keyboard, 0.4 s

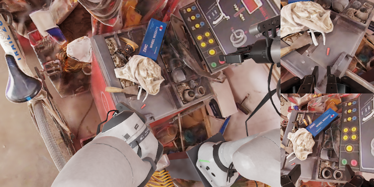R 461 535 389, -22 88 42, 88 -1 47, 88. L 163 837 214, 43 73 53, 83 -8 -55, 20. Camera 924, 22 91 35, 97 -23 0

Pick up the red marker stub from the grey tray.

L> d24 f29 w22
